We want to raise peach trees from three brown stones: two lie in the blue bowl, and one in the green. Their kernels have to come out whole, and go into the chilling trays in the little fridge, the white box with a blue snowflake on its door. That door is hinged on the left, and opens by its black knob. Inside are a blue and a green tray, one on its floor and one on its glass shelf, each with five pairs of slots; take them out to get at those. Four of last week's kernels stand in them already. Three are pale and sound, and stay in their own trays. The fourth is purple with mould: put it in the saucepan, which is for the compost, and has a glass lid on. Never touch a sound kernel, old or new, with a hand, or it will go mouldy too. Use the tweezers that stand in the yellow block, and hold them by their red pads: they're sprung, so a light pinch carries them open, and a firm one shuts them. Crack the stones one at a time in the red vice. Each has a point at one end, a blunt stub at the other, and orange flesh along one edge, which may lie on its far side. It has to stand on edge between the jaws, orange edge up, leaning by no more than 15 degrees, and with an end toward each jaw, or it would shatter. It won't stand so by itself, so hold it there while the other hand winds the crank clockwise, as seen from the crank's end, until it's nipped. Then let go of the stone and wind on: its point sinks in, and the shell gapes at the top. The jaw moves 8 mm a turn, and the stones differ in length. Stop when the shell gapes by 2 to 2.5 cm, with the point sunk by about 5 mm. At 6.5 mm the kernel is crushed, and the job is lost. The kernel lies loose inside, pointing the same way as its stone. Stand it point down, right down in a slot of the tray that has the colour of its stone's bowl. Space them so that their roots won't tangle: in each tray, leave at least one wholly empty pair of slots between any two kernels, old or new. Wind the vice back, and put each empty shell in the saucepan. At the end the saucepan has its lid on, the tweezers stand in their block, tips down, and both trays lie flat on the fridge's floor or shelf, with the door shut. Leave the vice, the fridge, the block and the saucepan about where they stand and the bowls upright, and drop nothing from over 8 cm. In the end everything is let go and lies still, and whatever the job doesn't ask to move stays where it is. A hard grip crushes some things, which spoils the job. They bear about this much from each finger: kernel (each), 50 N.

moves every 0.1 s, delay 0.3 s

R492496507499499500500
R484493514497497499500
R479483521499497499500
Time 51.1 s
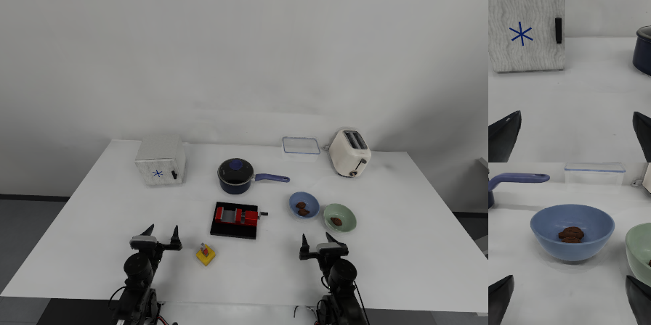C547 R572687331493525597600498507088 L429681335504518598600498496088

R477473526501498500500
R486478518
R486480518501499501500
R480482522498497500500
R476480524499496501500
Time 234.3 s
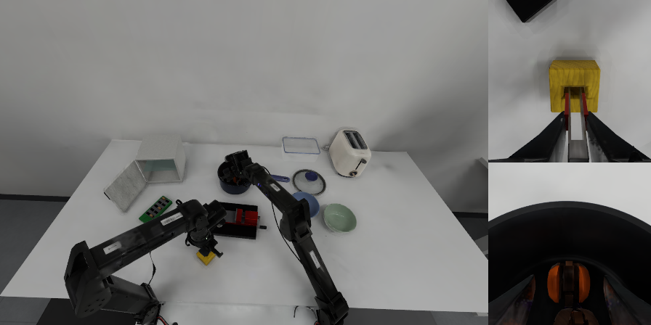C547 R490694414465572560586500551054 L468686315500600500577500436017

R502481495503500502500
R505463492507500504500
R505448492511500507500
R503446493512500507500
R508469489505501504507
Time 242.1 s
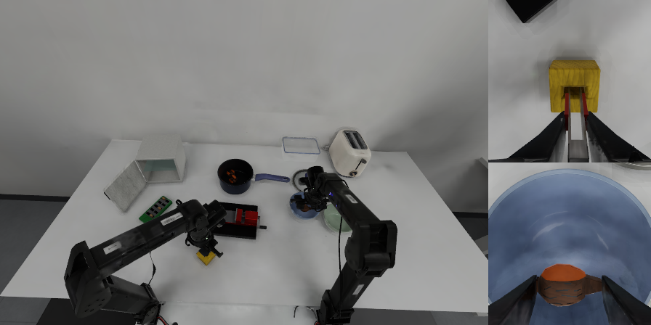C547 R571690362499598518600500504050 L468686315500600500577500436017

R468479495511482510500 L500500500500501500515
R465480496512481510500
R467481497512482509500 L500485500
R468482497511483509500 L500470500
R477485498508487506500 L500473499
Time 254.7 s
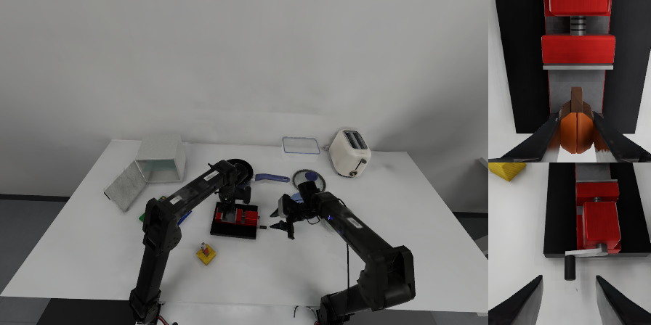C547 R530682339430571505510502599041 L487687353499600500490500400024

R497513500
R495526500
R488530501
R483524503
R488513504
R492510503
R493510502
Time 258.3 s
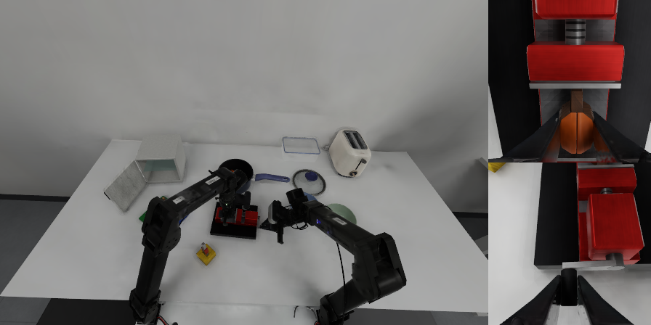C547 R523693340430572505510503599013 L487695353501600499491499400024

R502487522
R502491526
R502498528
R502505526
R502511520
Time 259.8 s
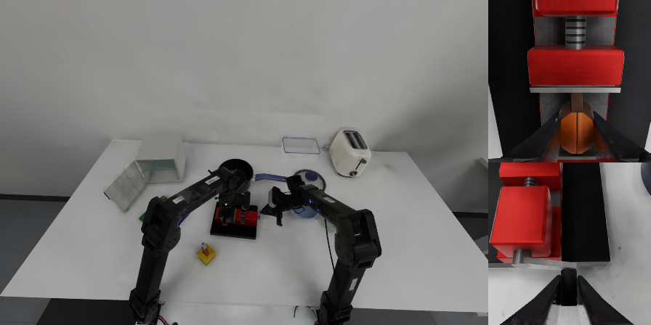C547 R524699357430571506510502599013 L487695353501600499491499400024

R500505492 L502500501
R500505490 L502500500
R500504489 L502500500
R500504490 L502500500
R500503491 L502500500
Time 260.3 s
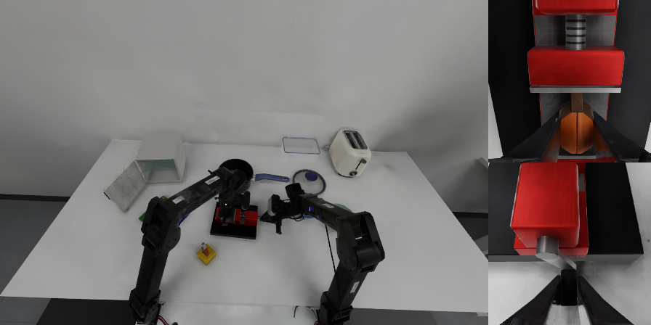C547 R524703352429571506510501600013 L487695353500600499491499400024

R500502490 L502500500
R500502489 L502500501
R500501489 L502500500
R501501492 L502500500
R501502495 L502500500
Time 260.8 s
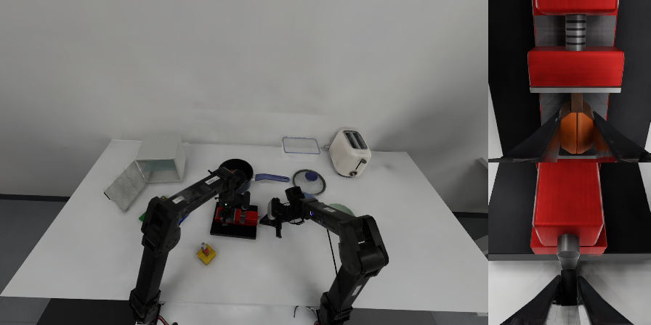C547 R524703349430571507510500600013 L487695353500600499491499400024

R501502496 L502500500
R501502496 L502500500
R501502496 L502500501
R500502496 L502500500
R500502497
R501501498 L502500500
R501501498 L502500500
R501501498 L502500500
L502500500
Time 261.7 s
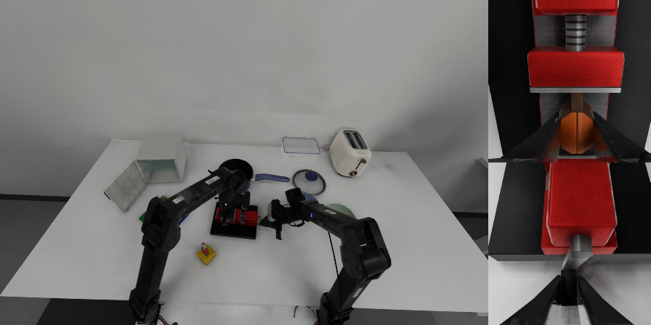C547 R523703347430571507510500599013 L487695353500600499491499400024

L502500500
L502500500
L502500500
L502500500
L502500500
L502500500500500500536
L502500501500500500536
L497498499500500501524
L494496499501500502506
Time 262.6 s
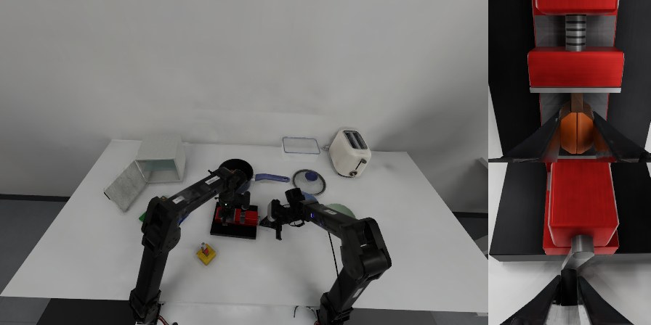C547 R523703347430571507510501599013 L488696353502600499490499400034

L495496499
L495497500
L496498500
R500501498 L498498500
R500500497
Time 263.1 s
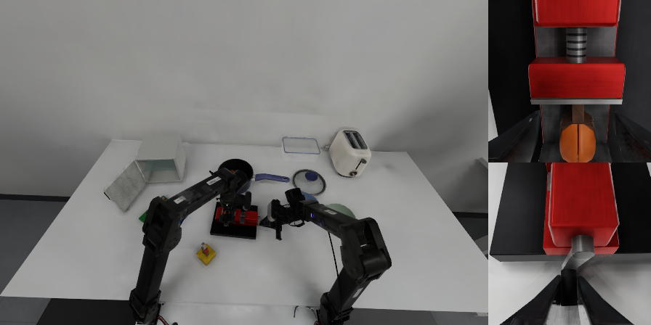C547 R523703347430571507510501599013 L488696353501600499490500401058

R500499495 L500484500
R500498494 L500470500
R500496493 L497468492499495500482
R500496493 L493474483498490501482
R500495494 L491481474498483501490
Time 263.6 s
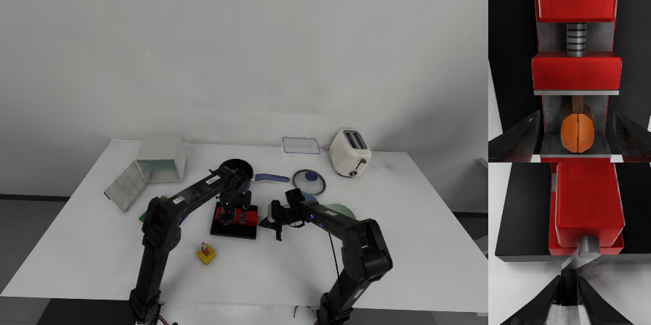C547 R523702345430571506510501599013 L488690353501600501490501400058

R500494494 L491484470499479500500
R500493493 L490487469500477500500
R499492493 L490488469500476501500
R499491494 L490490470500476501500
R499490494 L488491470499476501500
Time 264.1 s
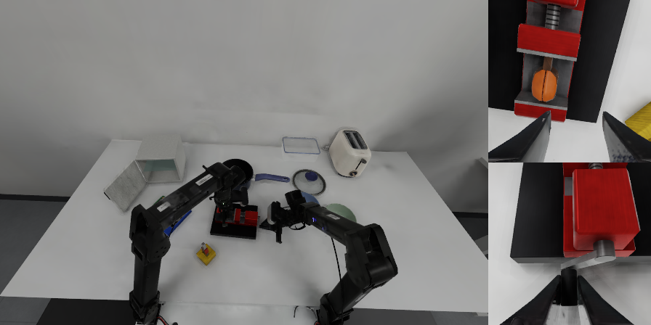C547 R523700343431572507511501599013 L483680342501600499515499401041

R499489495 L485492471499476501500
R499489496 L484493471500476500500
R499489497 L483495471500476500500
R499488498 L483496472500476501500
R500487499 L484497474500477501500
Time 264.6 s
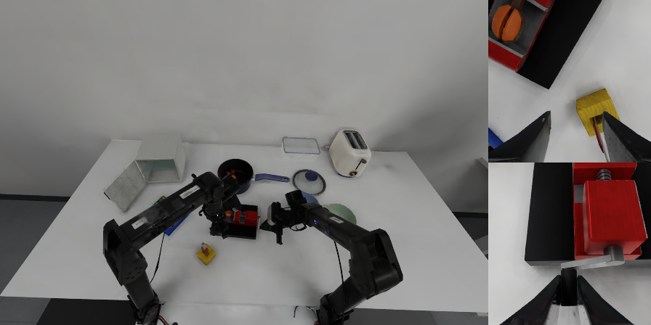C547 R523697341431572506511501599013 L476675327500600499549499413041

R500488500 L485497477500480501500
R500489501 L488498482500484500500
R500491501 L493499490500490500500
R500489502 L498500497500495500500
R500487503
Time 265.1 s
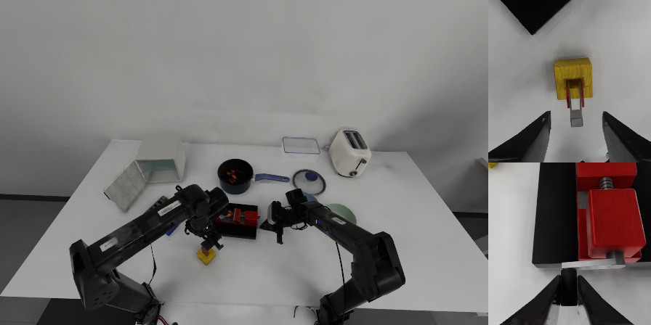C547 R523695340431572505510503599013 L469673315500600499574499432041

R500485504
R500485505
R500484506503500502490
R500484508503500502490
R500486508503500502490
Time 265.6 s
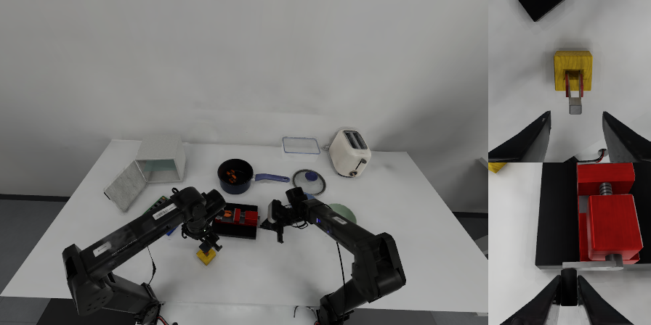C547 R523693340431573504510504599013 L468673315500600499576499436041

R500487509504500502490
R500487510504500502490
R500487510504500503490
R500488511504500503490
R500488511505500503490
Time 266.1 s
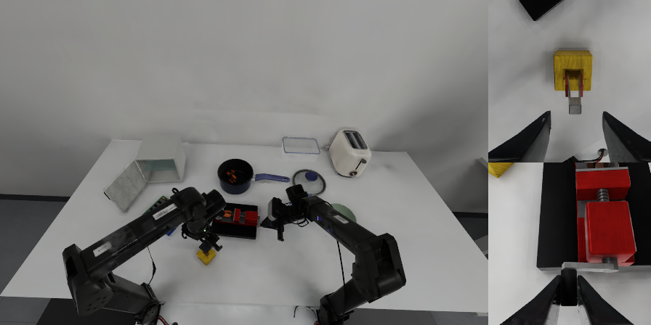C547 R523690340432573503510505599013 L468673314500600499577499436041

R500488511505500503490
R500489511506500503490
R500489511506500503490
R500489511506500503490
R500489511506500503490
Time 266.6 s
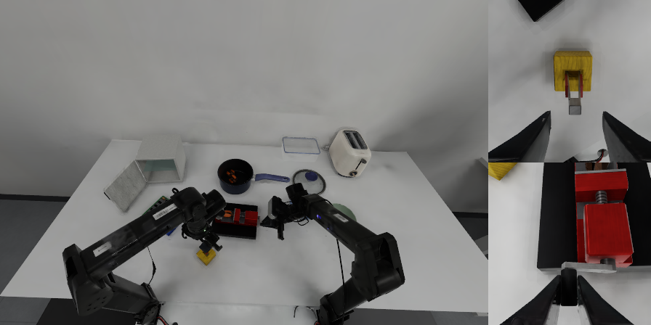C547 R523690341432573502510506599013 L468673315500600499577499436041

R500491509505500502490
R500493508504500502490
R500495507504500501490
R500497505503500501490
R500498505
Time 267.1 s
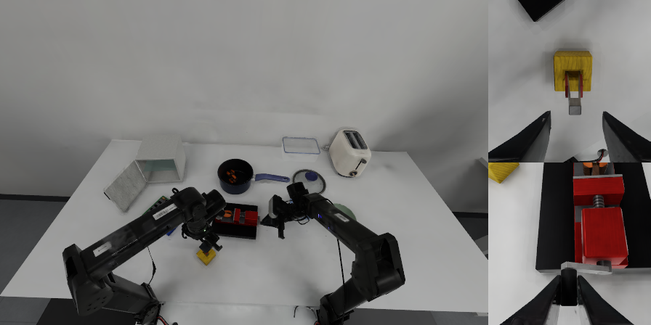C547 R523688342431572503510505599013 L468673315500600499577499436041

R500499504
R500499504
R500500503
R500500503
R500500503
R500500503
R500500502
R500500502
R500500502
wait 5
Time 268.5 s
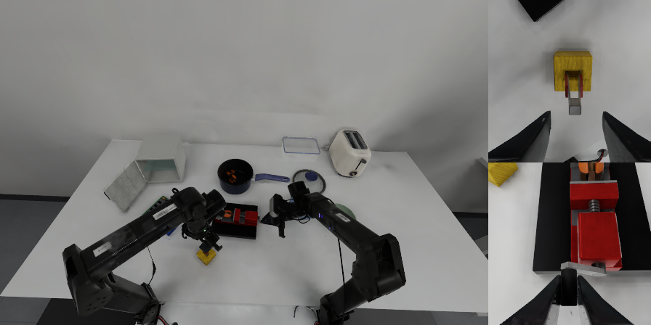C547 R523687342430571504510504599013 L468673315500600499577499436041

R500499503 L499513500
R500498504 L499525500
R500499503 L500518501
R500500503 L501515502
R500500503 L501517502
R500501502 L500514501
R499503500497500499490 L501510502
R500502500496500499490 L500510502
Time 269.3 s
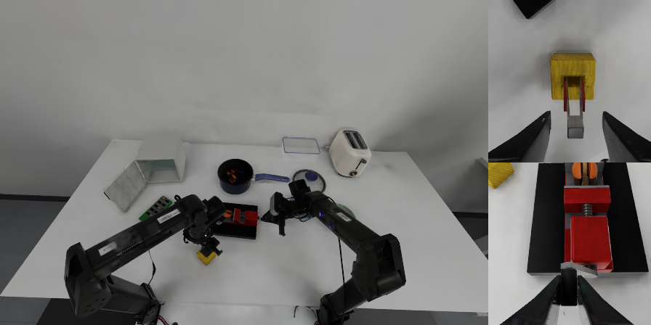C547 R523685345429570507510500600013 L468683314499600498577499436041

R499504497496500499490 L500507502
R499504496495500499490 L500502502
R499503498495500499490
R500503499495500499490
R499503498495500499490
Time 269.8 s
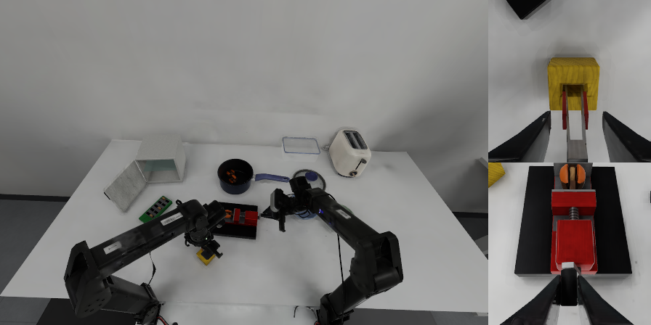C547 R524684348429570508510498599013 L468687314500600499576499436041

R499504498495500499490 L500500500500501500472
R500503499495500499490 L500500500500501500472
R499503498495500499490 L500500500500500500485
R499503497495500500490
R499503496496499500490
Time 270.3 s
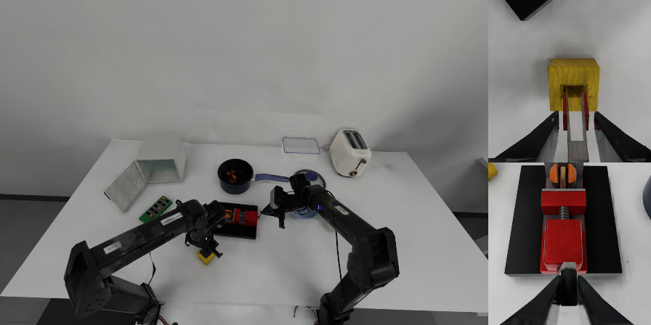C547 R524684351430571508510498599013 L468687314500600498576499435017

R499503495496499500490
R499503494496500499490 L500500500500500500506
R499503493496500499490
R499502493496500500490
R499502493496499500490
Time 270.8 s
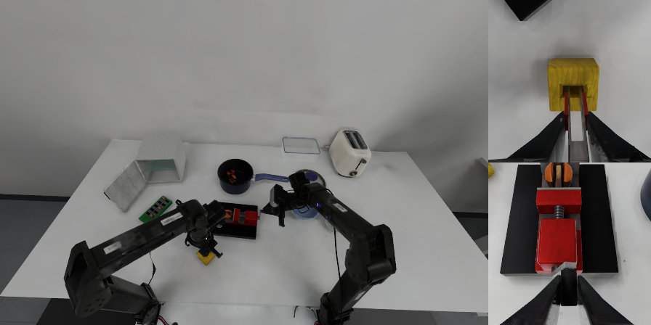C547 R524684352430571508510499599013 L468687314500600498576499435017

R499502493496499500490
R499502493496500500490
R499502494497500500490
R499502494497500500490
R499502494497500500490
R500502494
R499502494
R499502495
R500502497
R500502498
R499501498
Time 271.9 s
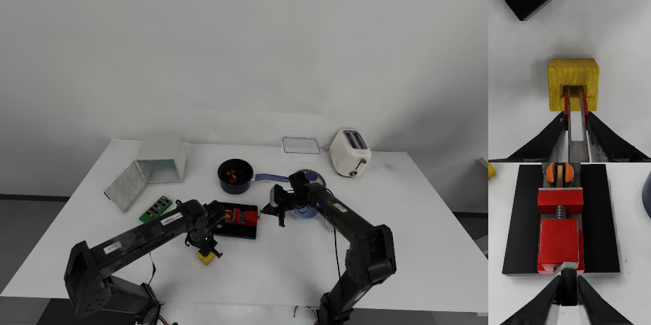C547 R524684352430571507511500599013 L468687314500600498576499435017

R499501498
R500501498
R500501498
R500501498
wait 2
R500501500 L500485500
R500502502 L500471500
R500502503 L500463499
R500502506 L498464498
R501503508 L497478497
R501504509 L497492497
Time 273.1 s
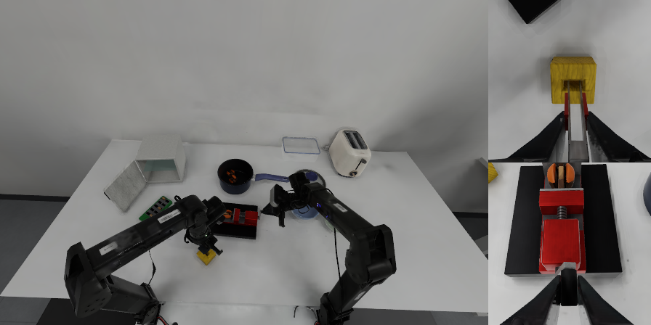C547 R524684351429571506511502599013 L468678315501600499576499435017

R502505510503499498490 L501493512498499496500
R502505510503499498490 L505488527499498490500
R502505510504500498490 L505490523499499491500
R502505510505500497490 L507491522499500489500
R503506511505500497490 L508489528498500487500
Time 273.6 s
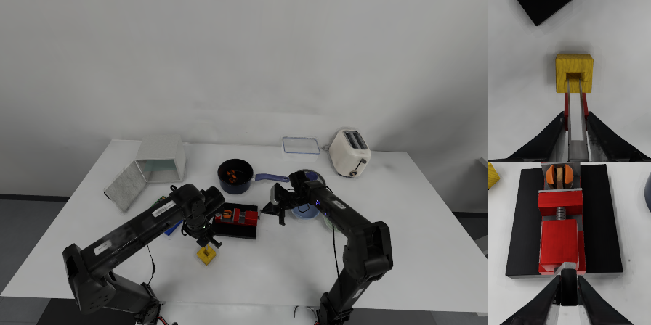C547 R524684352428570503511506599013 L468670320505600498578495437017

R503507512505500497490 L508488534498499486500
R503507513505500497490 L510493535498499485500
R503508512505500497490 L510498535498499484500
R503508511505500497490 L510500533499500485500
R503507510504500497490 L508499520499501490500
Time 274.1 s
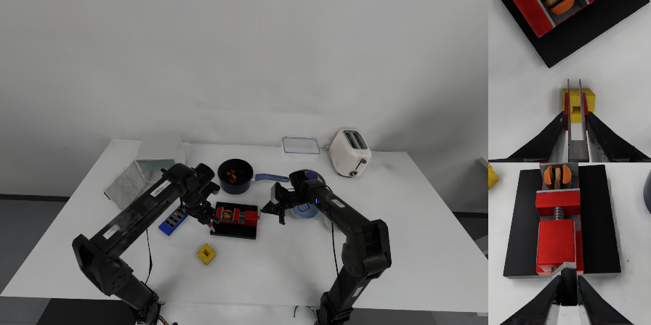C547 R524685353428569504511506599013 L471666334524597496578479441017

R503507509504500497490 L508499516499501491500
R503506508504500497490 L507501517499500491500
R503506508504500497490 L506503518500499492500
R503506508503500497490 L506502515500500493500
R503506508503500497490 L506500512500501493500
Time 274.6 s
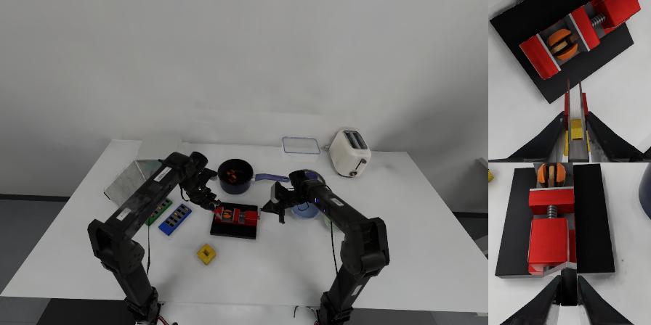C547 R524686355428569504511505599013 L474667346539592494574465443017

R503506507503500496490 L505500510500501494500
R503506507504500496490 L504500509500500495500
R503506507504500496490 L504499509500500496500
R503506508504500496490 L504500508500500496500
R503506508504500496490 L504500506500501496500
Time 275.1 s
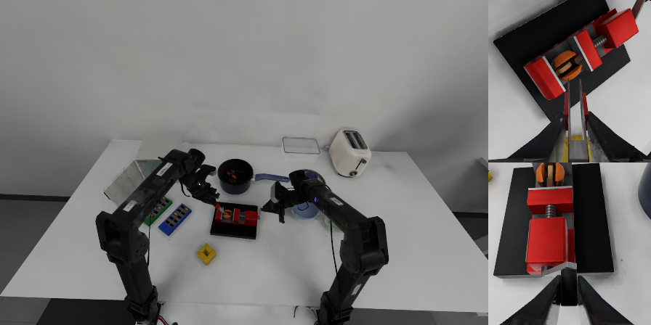C547 R524686355428569504511506599013 L475669351545589494572459445017

R503507508504500496490 L504499504489480498500
R503508509504500496490 L504498502477459499500
R503508509504500496490 L503498501470447500500
R503507508504500496490 L502499501468444501500
R503507508504500496490 L502500501467443502500
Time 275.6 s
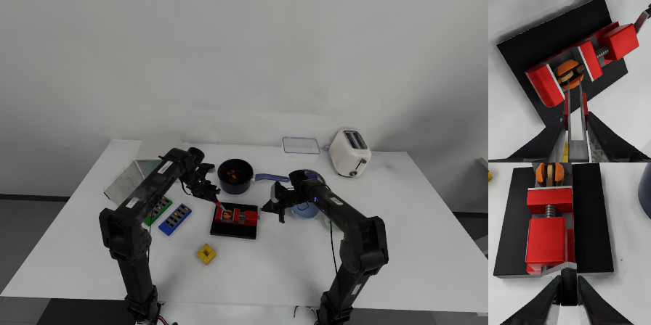C547 R524686355428569504511506599013 L476669353548588494582453468017

R503507508504500496490 L502500501467442502500
R503507508504500496490 L502499500467442502500
R503506507504500496490 L501499500467442502500
R503506507504500496490 L501500500467442502500
R503507507504500496490 L500500500467442502500
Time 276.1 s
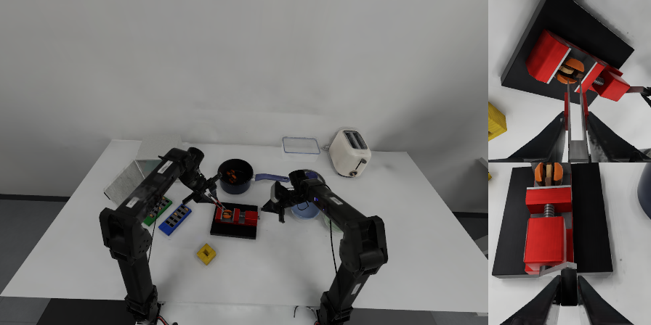C547 R524686356428569504511506599013 L476669353549587494569466564017

R503507507504500496490 L500499500479463501500
R503506507504500496490 L500499499491484501500
R503506507504500496490 L500500499497496500500
R503507507504500496490
R503507507504500496490
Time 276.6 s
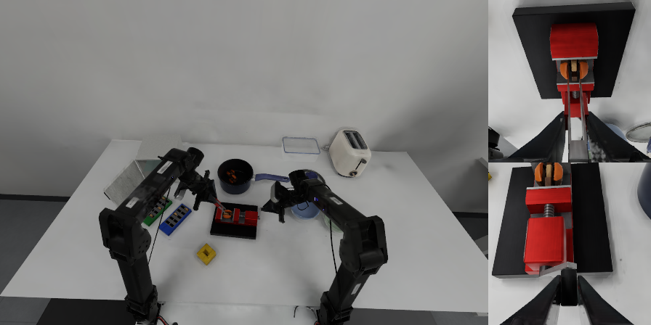C547 R524686356428569504511506599013 L476669354550587494511500599017

R503506507504500496490
R503506507504500496490
R503507507504500496490
R503507507504500496490
R503506507504500496490
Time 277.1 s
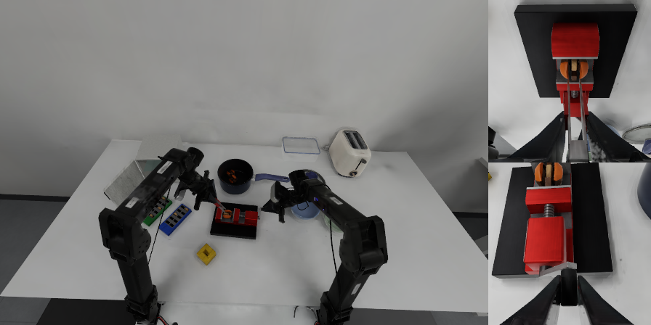C547 R524686356428569504511506599013 L476669354550587494511501599017

R503506507504500496490
R503506507504500496490
R503506507504500496490
R503507507504500496490
R503507508504500496490
R503507508504500496490
R503508508504500496490
R503508508504500496490
R503509509504500496490
R503509509504500496490
R503508508504500496490
R503507507504500496490
R503507507504500496490
R503507507504500496490
R503507506504500496490
R503507506504500496490
R503506506503500496490
R503506506503500496490
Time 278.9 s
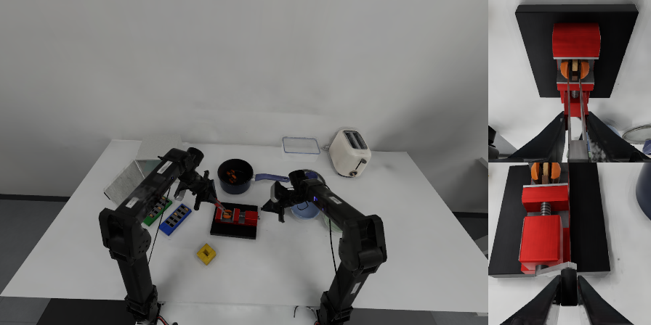C547 R524687357428569505511505599013 L476669354550587494511501599017

R503506506503500497490
R503505505503500497490
R503505505503500497490
R503505505503500497490
R503504504503500497490
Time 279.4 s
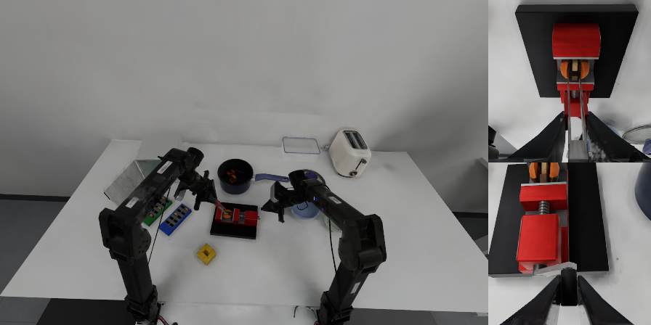C547 R524688357428569505511505599013 L476669354550587494511501599017

R503503503502500497490
R503502503
R502501502
hold
hold
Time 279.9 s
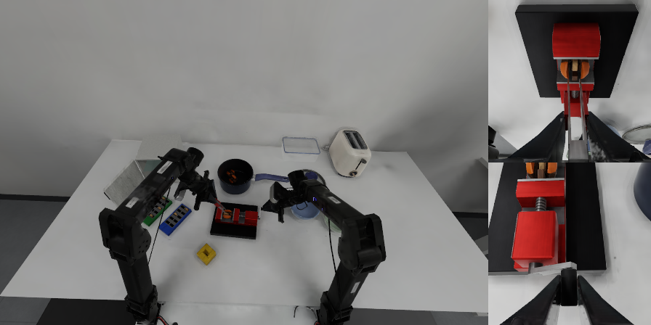C547 R524689358429571506510502599013 L476669354550587494511501599017

hold
hold
L500505500
L500510500
L500509501
L500505502
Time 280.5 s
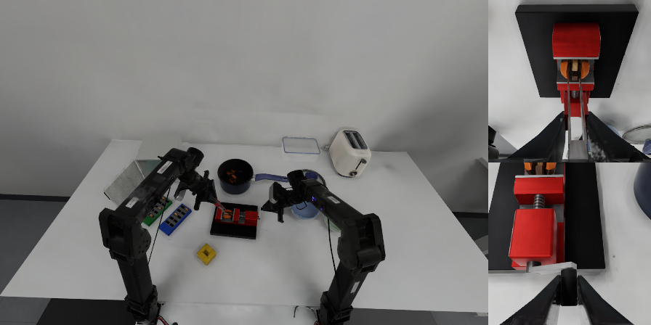C547 R524689358430571506510502599013 L476669353550587493511501599017

L499505501
L499507501
L499506501
L499506501
L499508502
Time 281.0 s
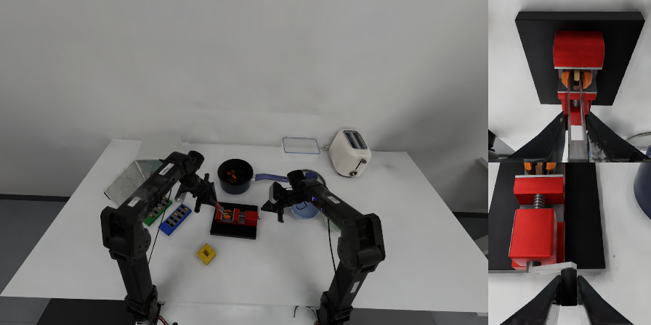C547 R524689358430572506510502599013 L476673353550587493510503599017

L498510502
L499509502
L499509503
L499509502501501503500
L499509502501501503500
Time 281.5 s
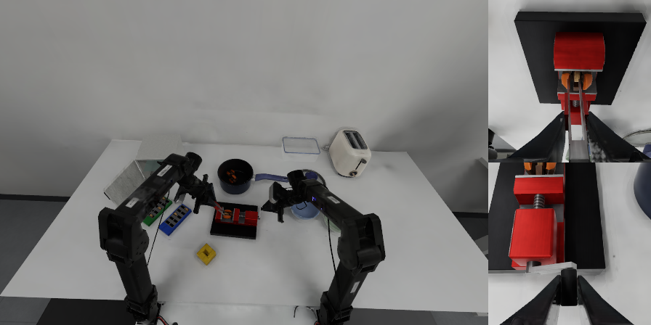C547 R524689358430572506510502599013 L475674353552585494509502600017

L499509502501501503500
L499509502501501503500
L499509502501501503500
L499509502501501503500
L499509502501501503500
L499509502501501503500
L499509502501501503500
L499508502501501503500
L499509502501501503500
L499501502501501503500
L499494502501501503500
L499487502
L499482500
L499489498
L499497498
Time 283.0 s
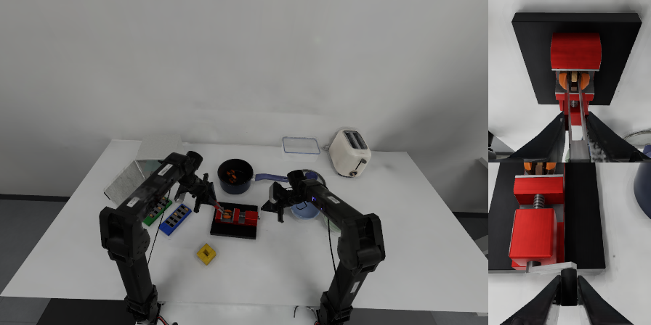C547 R524689358430572506510502599013 L475671354550586495510501600017

hold
hold
hold
L501503500
L502506500
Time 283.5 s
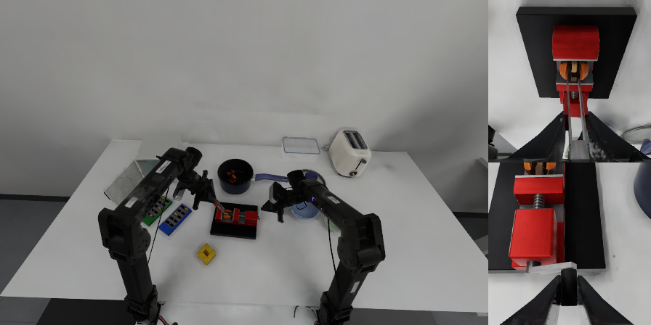C547 R524689358430572506510502599013 L475669354550586494510501600017

L503508500
L503508501
L502505501
L500502501
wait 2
L499501501
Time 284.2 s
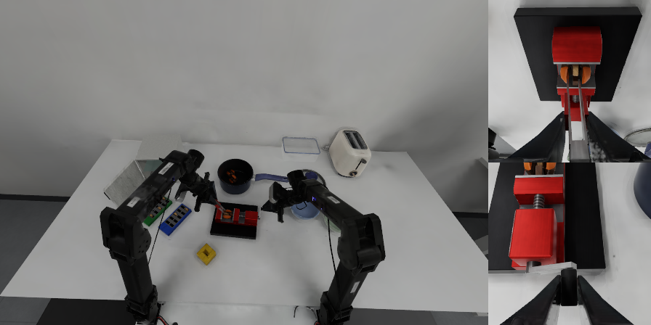C547 R524689358430572506510502599013 L476671354550586493511501599017

L499501502
L499500502
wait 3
L500501501
L500501502
L499504502
L499507501
L498508500
L498508500
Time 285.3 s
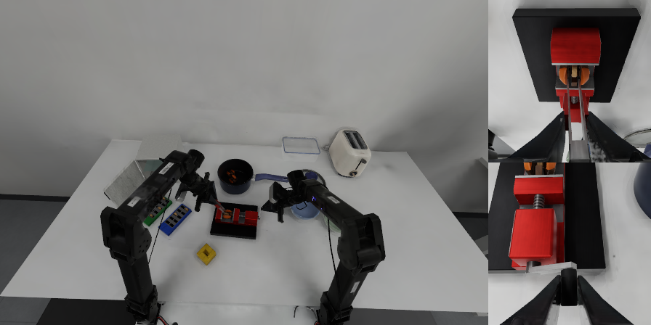C547 R524689358430571506510502599013 L476672354550587494511501599017

L498507501
L498507501
L498504500
hold
hold
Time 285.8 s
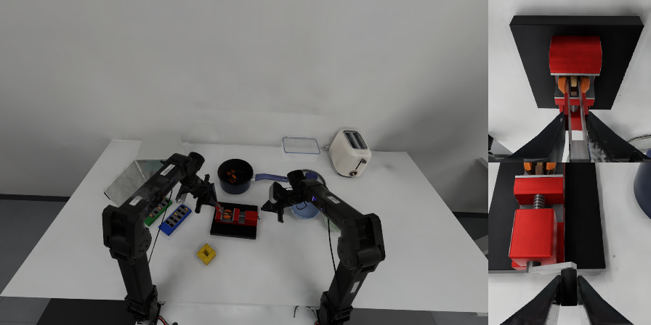C547 R524689358430571506510502599013 L476676354549587493510502599017

hold
hold
L500499500501500500490
hold
L500500500500500500492
L500500500500500500492
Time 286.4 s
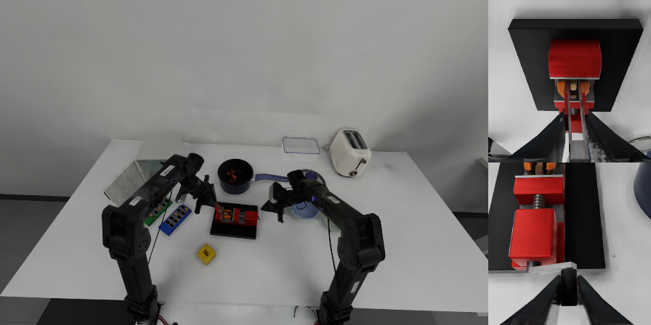C547 R524689358430571506510502599013 L476676354550587494510501599016

L500500500500500500492
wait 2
L500495500
L500490500
L500487500
L500487500
L500483498
L500479498
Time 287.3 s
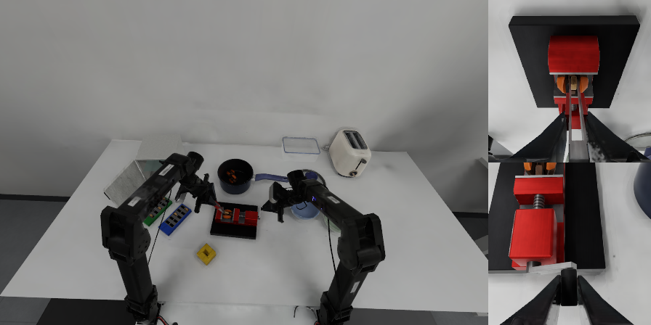C547 R524689358430571506510502599013 L476673355550586495510500599015

L500486497
L499496497
L499502498
hold
hold
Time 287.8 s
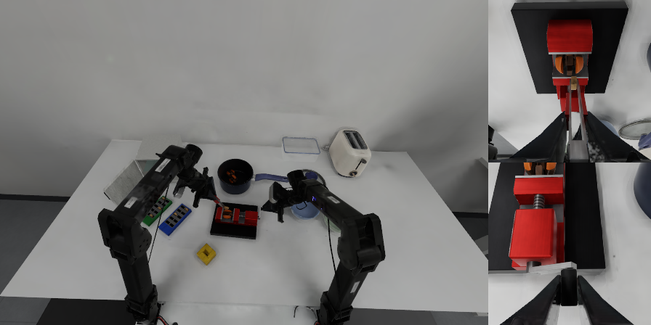C547 R524689358430571506510502599013 L476666355550587495510500599015

hold
hold
hold
hold
R500496496
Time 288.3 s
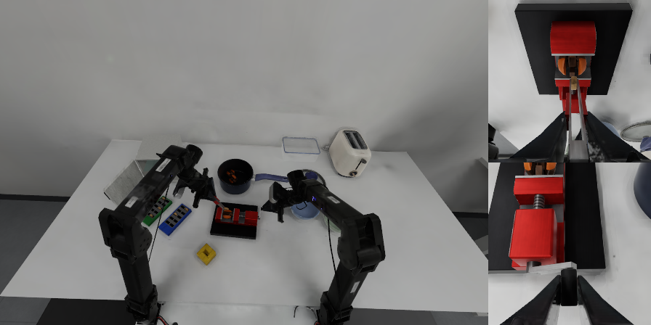C547 R524689358430571506510502599013 L475666354550587494510501599015

R500492493
R500488485
R499487478
R499493473
R500501472
R500511476
R501517481501502498490
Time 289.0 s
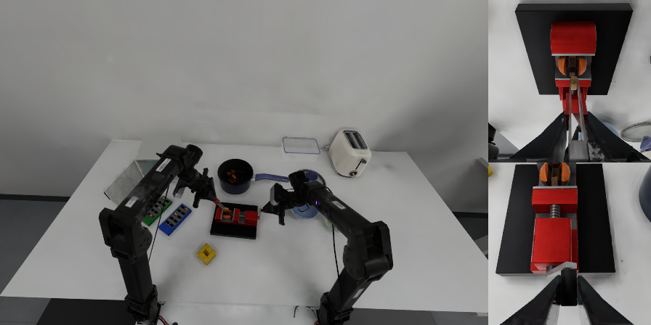C547 R524684351429570506510501599013 L475666354550587494510501599015

R502521490504502497490
R502523495504502497490
R503525502502502497490
R503527507502502498490
R504526514502501498490
